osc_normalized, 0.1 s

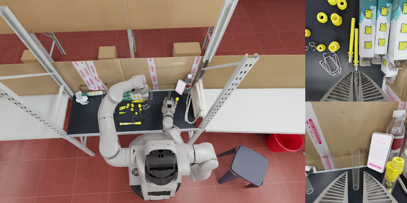R 553 -132 102, 89 -15 -43, -17 -99 0, 33. L 599 56 50, 10 -13 -99, 99 3 10, 10. Camera -173 45 1453, 46 -2 -89, -5 -100 0

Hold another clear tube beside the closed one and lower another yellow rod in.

[0.011, -0.003, -0.004, 0.000, 0.000, 0.000, 0.41, 0.000, -0.003, -0.013, 0.000, 0.000, 0.000, 0.80]
